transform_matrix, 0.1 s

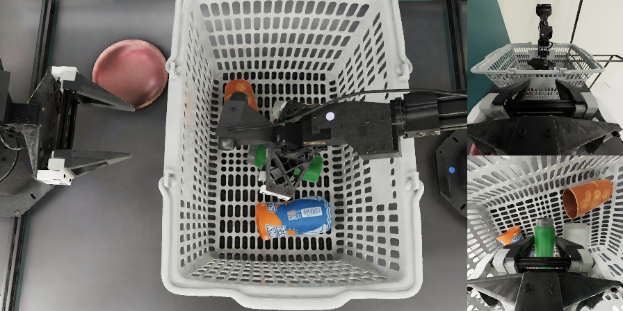R 5 -50 89, 3 17 -98, 97 -23 -2, 47. L -2 174 265, 0 -99 -16, -100 0 1, 61. Camera -162 9 794, 24 2 -97, 2 -100 -1
right matrix: 0.230 0.973 0.025 0.005 0.957 -0.231 0.174 -0.050 0.175 -0.016 -0.984 0.089; gripper: 0.047
left matrix: 0.010 -1.000 0.003 -0.002 -0.156 -0.005 -0.988 0.174 0.988 0.009 -0.156 0.265; gripper: 0.061

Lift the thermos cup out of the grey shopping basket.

right matrix: 0.329 0.944 0.018 0.009 0.923 -0.326 0.205 -0.048 0.200 -0.051 -0.979 0.138; gripper: 0.002
